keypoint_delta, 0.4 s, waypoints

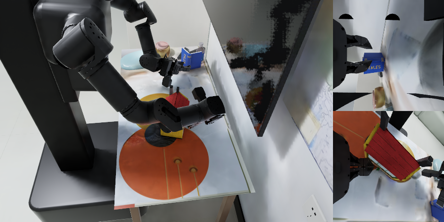R 120 980 860, -36 87 34, 86 18 48, 0. L 120 939 1324, 58 42 70, -76 -3 64, 47. Camera 1032, 0 71 70, 100 0 0

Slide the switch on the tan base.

R500500501500499500500499500 L536509508428501517458497550
